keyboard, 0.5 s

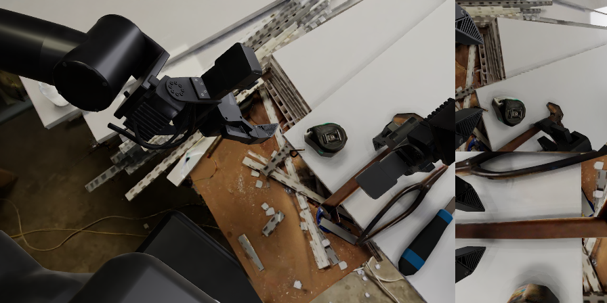R 342 762 172, 14 99 9, -62 1 78, 47. L 67 649 240, 65 71 27, 38 0 -93, 84. Camera 943, 0 97 23, 100 0 0

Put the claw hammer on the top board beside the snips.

R> r78 z38 L> x1
